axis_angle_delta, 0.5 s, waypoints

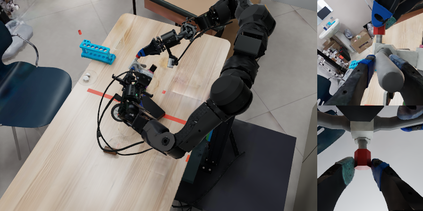R 373 -41 291, 74 58 -34, -27 72 64, 19. L 361 31 283, 33 -94 -8, -78 -22 -59, 15. Camera -20 739 1240, 21 -52 -83, -93 -38 0

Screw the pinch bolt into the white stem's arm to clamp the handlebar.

right position: 0.5 0.8 -0.7; rotation: 0.97 -0.23 -0.11 0.3; gripper: 0.0
left position: 0.0 0.1 0.0; rotation: 0.25 -0.45 0.86 0.3; gripper: 0.0
